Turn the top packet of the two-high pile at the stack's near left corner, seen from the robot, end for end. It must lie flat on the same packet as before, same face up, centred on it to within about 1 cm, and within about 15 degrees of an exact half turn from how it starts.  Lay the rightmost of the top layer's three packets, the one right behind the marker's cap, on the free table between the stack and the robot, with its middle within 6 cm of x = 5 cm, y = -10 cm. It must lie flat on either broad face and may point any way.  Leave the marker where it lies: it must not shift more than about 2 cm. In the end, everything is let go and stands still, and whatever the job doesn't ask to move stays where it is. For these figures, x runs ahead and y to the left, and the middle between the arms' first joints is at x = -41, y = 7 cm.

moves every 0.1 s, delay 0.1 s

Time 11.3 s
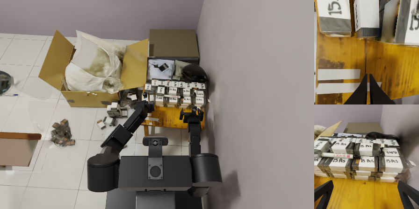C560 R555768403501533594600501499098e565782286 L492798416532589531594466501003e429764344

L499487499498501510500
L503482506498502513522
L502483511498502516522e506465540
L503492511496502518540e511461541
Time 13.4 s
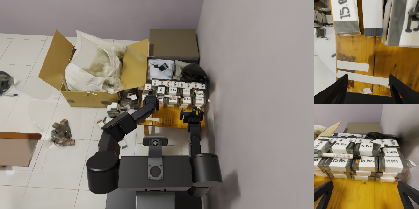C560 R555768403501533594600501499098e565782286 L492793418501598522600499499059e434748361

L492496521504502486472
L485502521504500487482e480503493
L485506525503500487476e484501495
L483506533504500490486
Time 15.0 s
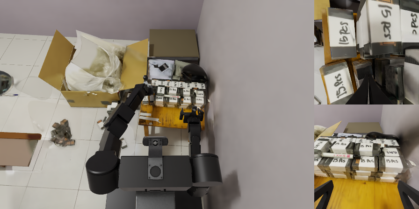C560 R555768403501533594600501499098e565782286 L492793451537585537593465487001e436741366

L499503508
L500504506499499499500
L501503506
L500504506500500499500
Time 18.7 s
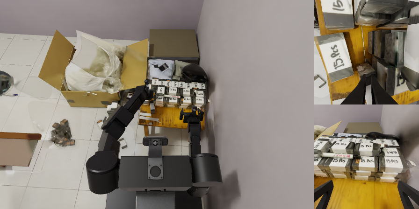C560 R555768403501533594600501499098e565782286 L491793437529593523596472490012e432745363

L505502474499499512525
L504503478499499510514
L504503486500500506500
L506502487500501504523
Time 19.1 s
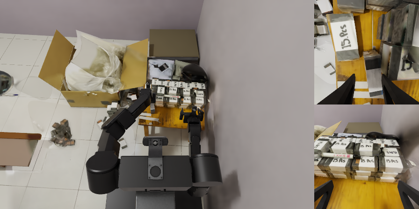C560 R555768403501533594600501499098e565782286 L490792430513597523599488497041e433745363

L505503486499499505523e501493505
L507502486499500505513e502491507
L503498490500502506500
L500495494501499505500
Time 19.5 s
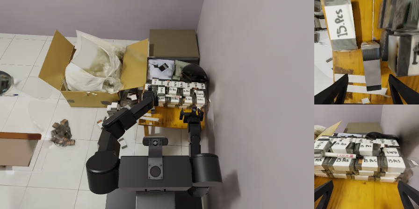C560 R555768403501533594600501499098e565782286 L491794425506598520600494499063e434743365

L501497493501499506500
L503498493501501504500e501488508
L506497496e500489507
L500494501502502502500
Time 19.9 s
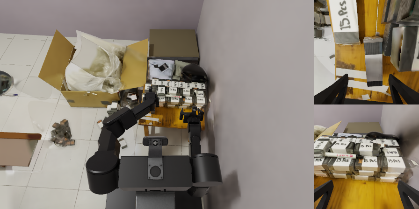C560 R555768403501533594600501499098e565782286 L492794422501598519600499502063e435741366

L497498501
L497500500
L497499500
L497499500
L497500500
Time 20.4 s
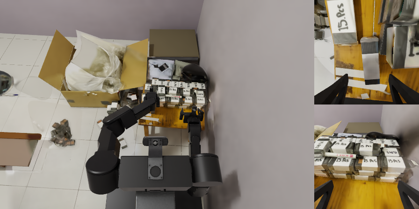C560 R555768403501533594600501499098e565782286 L492793422500598520600499501063e435739367

L497500501
L498500501
hold
hold
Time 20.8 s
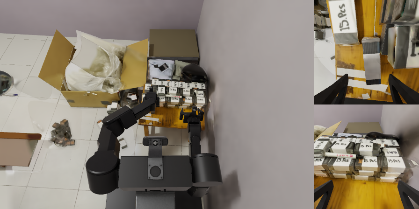C560 R555768403501533594600501499098e565782286 L492793422500598520600500501063e435739367

L502505498500499500500
L504511496500497500500
L506516494500496500500
L509521491498497500500
L510522490497498499500e511505498
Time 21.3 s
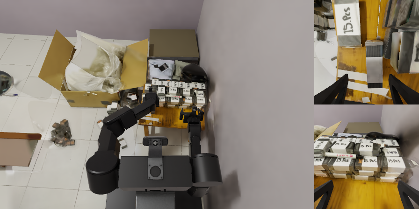C560 R555768403501533594600501499098e565782286 L491794423498597523600501505063e436740367

L508518493498498499500e509502500
L503513496498499501495
L503510499499498500495
L506509498499499500487
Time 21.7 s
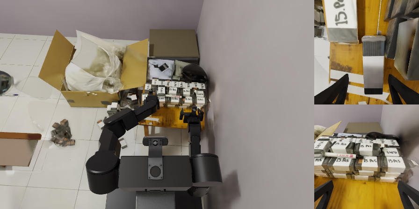C560 R555768403501533594600501499098e565782286 L492800421498598522600501507060e437741366

L508507496498500499490
L507506495498500499464
L506505496499500499470
L506505495498500499483
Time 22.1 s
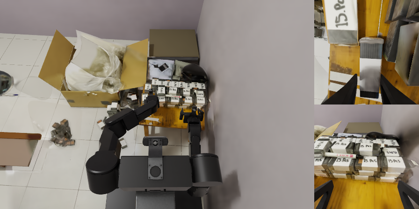C560 R555768403501533594600501499098e565782286 L492800422497598522600501508032e438741366

L506506495498500499489
L505505496499500499489
L504505495499500499489
L502501494
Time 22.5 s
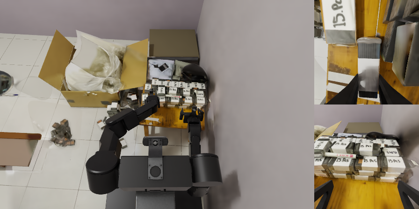C560 R555768403501533594600501499098e565782286 L493800422498598522600501508029e439742366

L501498492
L500497483499501497490
L499497479500502495490e480505494
L495497482501502495490
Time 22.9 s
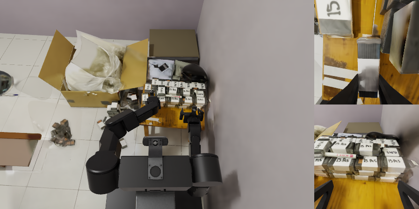C560 R555768403501533594600501499098e565782286 L495800418501598520600498508029e438743365

L494496491502502497490
L496497491501501497490
L495497491501500497490
L494497493501500497490
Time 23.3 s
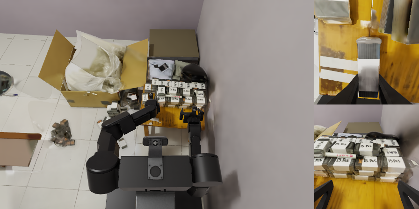C560 R555768403501533594600501499098e565782286 L495800412506598520600493506028e433745363

L494497494501500497490
L493497495501500497490
L493497494501500497490
L493497495501500497490
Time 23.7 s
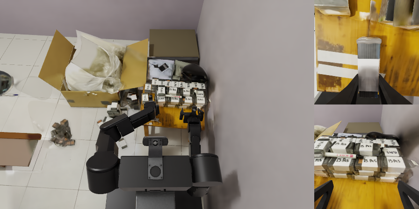C560 R555768403501533594600501499098e565782286 L495800409510597521599489505028e430747361

L494497497
L494497500
L494497502
L494497502
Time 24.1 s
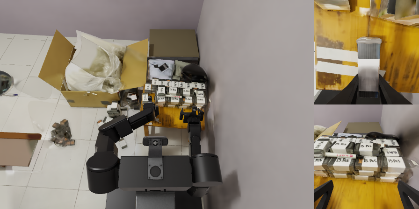C560 R555768403501533594600501499098e565782286 L494800408512597521599487505028e428749359

L494497502
L494497502
L495497502
L498497502
L500497502
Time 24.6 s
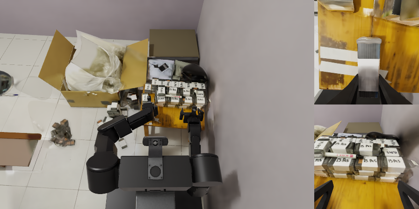C560 R555768403501533594600501499098e565782286 L493800408512597521599487505028e427749359

L500498501
L500498501
L498499501501500493490
L497500500501500485490
L492503497500499482490
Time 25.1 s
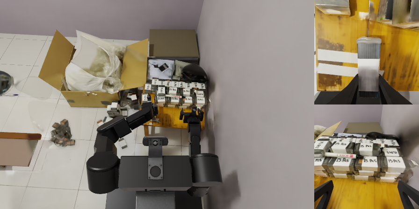C560 R555768403501533594600501499098e565782286 L494798409519595523598479504028e425750357

L492505495499499482490
L495501497500500482490
L494499499501500482490
L493502498500500483490
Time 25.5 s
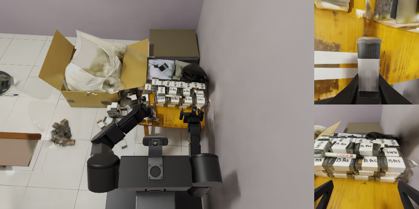C560 R555768403501533594600501499098e565782286 L492799408545587522589454503028e417758346

L492505498500500483490
L492507499500500483490
L489512499498499484490
L487517499497498484490
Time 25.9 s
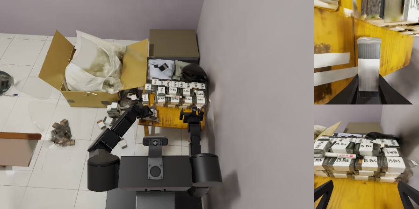C560 R555768403501533594600501499098e565782286 L492797407568570522572431498028e412763336

L488520500497497484490
L490519500497497491490e504511485
L493516500497498498490e505507492
L501507499499500499519
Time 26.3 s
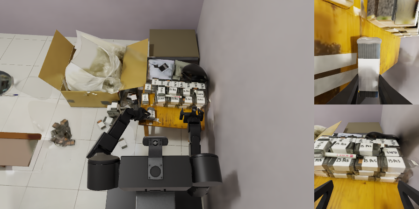C560 R555768403501533594600501499098e565782286 L488801407579557523559419501028e411766330

L506503498499501499519
L506504498499500499514
L506504498
L505504498
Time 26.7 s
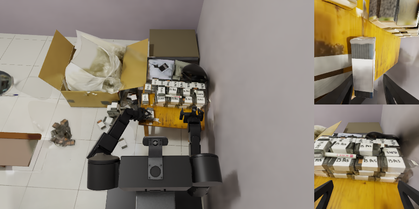C560 R555768403501533594600501499098e565782286 L488801407579556523558418501045e411767329

L501504498
L500503499
L494497499500500501500
L488492498500500502500
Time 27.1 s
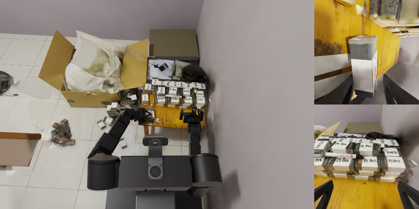C560 R555768403501533594600501499098e565782286 L488802407579556523558418502045e411767329

L482488499
L477485500502500503500
L475485508501500507500
L477483514502501510500
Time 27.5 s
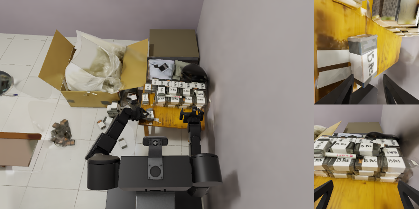C560 R555768403501533594600501499098e565782286 L483800406577560522560420504045e408766329

L480480524504501512500
L484480527505501512500
L486488528504501513495
L486495529502500514495
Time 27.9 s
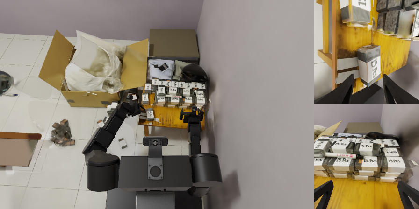C560 R555768403501533594600501499098e565782286 L477796413568570523572430501045e406760336

L485498534502499514484
L489497535503499514487
L495497536502500514481
L499497535502500513488
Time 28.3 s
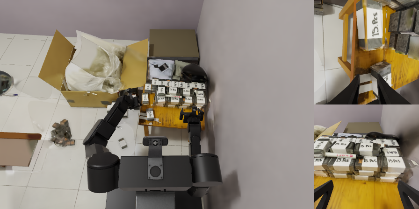C560 R555768403501533594600501499098e565782286 L471796425552582526584446500024e408753346

L498497524502499508494e514489519
L498499520501500507495
L498502519501500507495
L499499522502500507500
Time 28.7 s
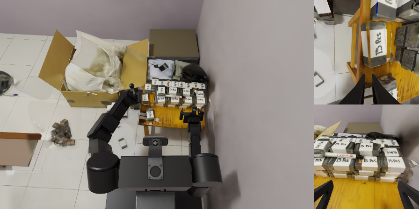C560 R555768403501533594600501499098e565782286 L471797434541587527591458499009e414748354

L500496521503500506494
L499500516502500505493
L499501512501500504500
L498500512501500504500
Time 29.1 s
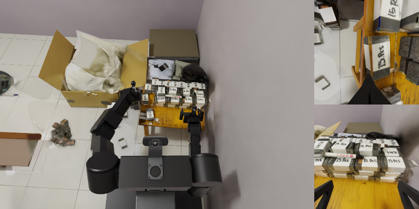C560 R555768403501533594600501499098e565782286 L471798440535589528593464498000e418745358

L499497512501500503500
L500496512502500503500
L500497512502500503500
L500498510
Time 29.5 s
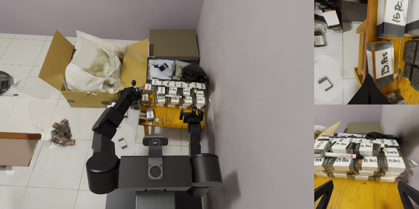C560 R555768403501533594600501499098e565782286 L471800442532590529595467498000e421743361

L499495508
L498494506
L499493505
L499493505
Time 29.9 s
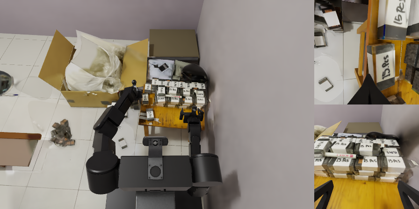C560 R555768403501533594600501499098e565782286 L471801443531591528595468499000e422743362

L499493505
L499493505
L499495504
L499497502
hold
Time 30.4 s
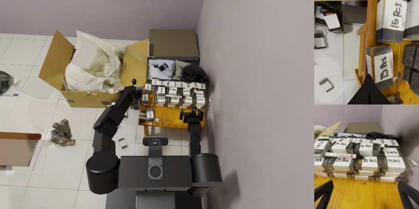C560 R555768403501533594600501499098e565782286 L471799444531591529595468498000e422742362

hold
L500506503
L500512505501501501500
L501517504
L503518503498501500500
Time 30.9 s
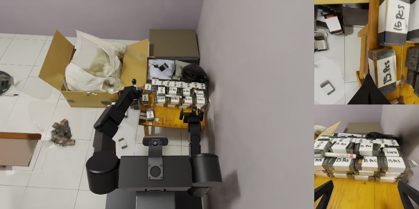C560 R555768403501533594600501499098e565782286 L470802446530590531595469497000e423741363

L505515502498502500500
L506512501
L511507500499504499500
L515503500499507499500
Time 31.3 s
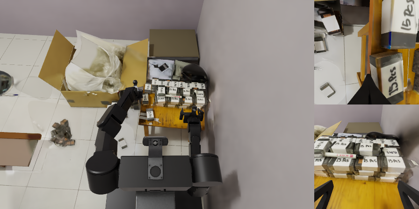C560 R555768403501533594600501499098e565782286 L472807447531591529595470494000e428740365

L513500502500506500500
L513500501500506500500
L514502499499507500500
L514502500499507500500
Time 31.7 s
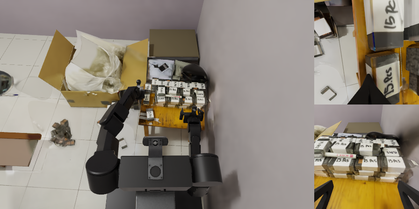C560 R555768403501533594600501499098e565782286 L477807448534590526594469484000e431738367

L510501501499504500500
L506501500
L504502499499501500500
L505502499
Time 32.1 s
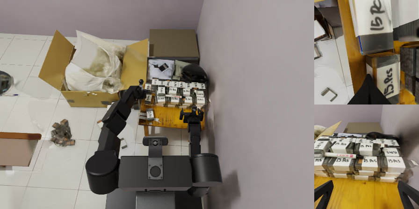C560 R555768403501533594600501499098e565782286 L480807448535591523593469479000e435736369

L502492498
L499483497501499500500
L499477497503499500500
L495482492
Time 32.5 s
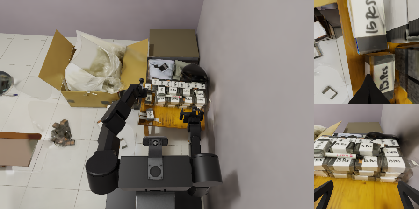C560 R555768403501533594600501499098e565782286 L480802448534591524594471480000e433736369

L501482480500497504520
L504477472501494508520
L516477468502498507540
L518483471502500506528
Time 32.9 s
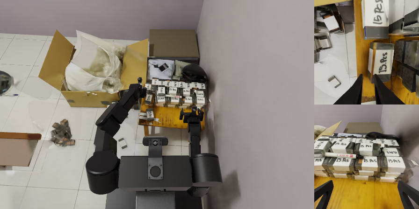C560 R555768403501533594600501499098e565782286 L478794442522594526598480490024e426739365

L514490475501500506516e500509494
L506498482500500503500
L507502484499500501527
L504502484498499503527
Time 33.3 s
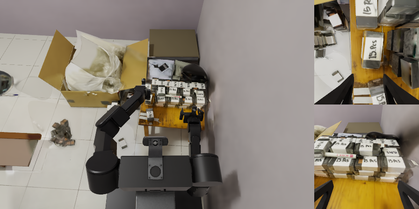C560 R555768403501533594600501499098e565782286 L481789436513595529599489492051e426741364

L506500485499500504515
L506500487499500503500
L506500488499500502500
L506499489500500501500e498493504
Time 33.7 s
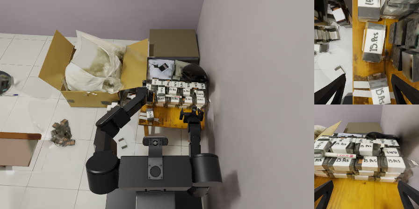C560 R555768403501533594600501499098e565782286 L481788432507596528600494495071e426740364

L507498489500500501500e498490505
L503494492500501503500
L497494499
L497498499
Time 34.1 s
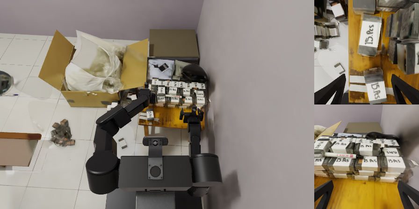C560 R555768403501533594600501499098e565782286 L485788428505596527600496495071e427738366

L497500499
L496500499
L497500499
L497500499
L498500499
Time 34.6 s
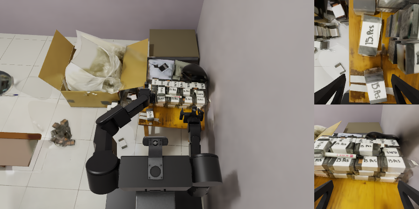C560 R555768403501533594600501499098e565782286 L484788428505596527600497495071e427738366

hold
hold
hold
L502503487494496501500
L504505475488492502500
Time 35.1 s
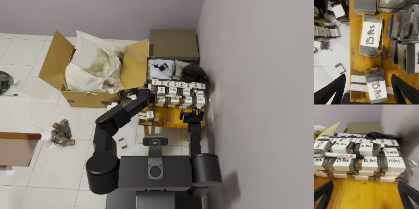C560 R555768403501533594600501499098e565782286 L483788427504597525600497497071e426738366

L511505473487493502505
L516503474488494501505e514486511
L518503476487496499500e514483512
L513502481488498501500
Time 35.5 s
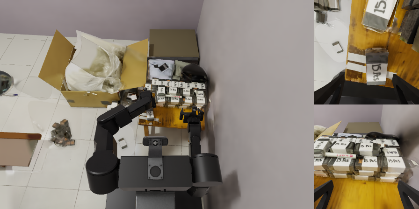C560 R555768403501533594600501499098e565782286 L484791415500600504599500510075e429736368

L510502489492498500500
L511506490492500499500
L509507488489500498500e509490506
L507508489490500499500e509488507
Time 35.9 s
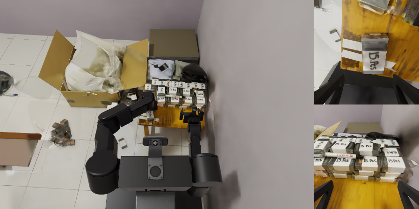C560 R555768403501533594600501499098e565782286 L487793408502599489599500512075e431733370

L503502500497500502500
L506502500497499500500
L508505496494500499500
L508506495494501499500e510489506
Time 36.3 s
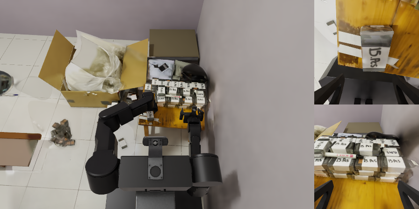C560 R555768403501533594600501499098e565782286 L487795406502598481599501513075e432731371

L507507496494500499500e510487507
L502503503498501502500
L505503501496499500500
L507504498496500499500
